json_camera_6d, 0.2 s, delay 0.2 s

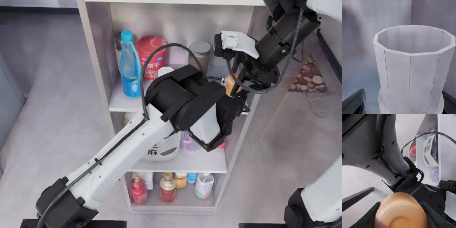R 138 -62 590, -48 56 68, 1 -77 64, 37. L 185 -82 890, 25 -65 72, 97 21 -14, 68. Camera 283, 2 -65 -76
{"right": {"position": [0.138, -0.062, 0.590], "rotation": [-0.878, -0.309, -0.365, 0.006, -0.771, 0.637], "gripper": 0.037}, "left": {"position": [0.185, -0.082, 0.890], "rotation": [0.062, -0.729, -0.682, 0.967, 0.212, -0.138], "gripper": 0.068}}

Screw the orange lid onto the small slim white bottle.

{"right": {"position": [0.143, -0.057, 0.594], "rotation": [-0.877, -0.263, -0.402, -0.068, -0.760, 0.646], "gripper": 0.021}, "left": {"position": [0.190, -0.080, 0.894], "rotation": [0.074, -0.730, -0.679, 0.962, 0.231, -0.143], "gripper": 0.027}}
